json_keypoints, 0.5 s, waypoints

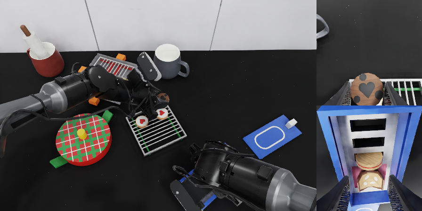R 195 -162 72, 24 -18 -95, 78 62 8, 40. L 398 -40 93, 31 -66 -68, -91 -42 0, 36. Camera 16 -37 628, 56 0 -83, 1 -100 0
{"right": {"points": [166.4, -140.2, 186.7, 171.8, -180.0, 69.7, 218.7, -143.2, 74.7]}, "left": {"points": [361.1, 40.0, 174.3, 373.1, -51.6, 92.8, 423.8, -27.9, 92.9]}}

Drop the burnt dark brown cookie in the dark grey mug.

{"right": {"points": [201.2, -145.3, 209.0, 220.9, -141.5, 86.9, 275.8, -131.0, 111.2]}, "left": {"points": [470.2, 22.0, 190.4, 529.6, -70.9, 136.1, 565.1, -31.3, 133.3]}}
